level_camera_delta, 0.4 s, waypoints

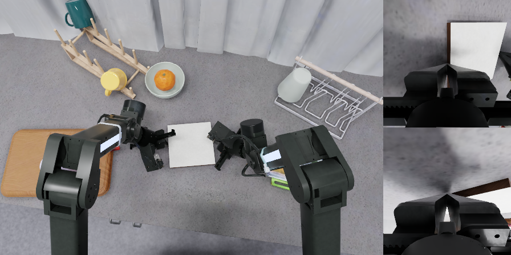R 75 875 283, -57 72 40, -56 0 -83, 0. L -90 875 275, 52 85 6, 85 -52 6, 0. Camera 886, -1 93 36, 100 1 0

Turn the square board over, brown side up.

R504507497498502498500 L520474500502504485500
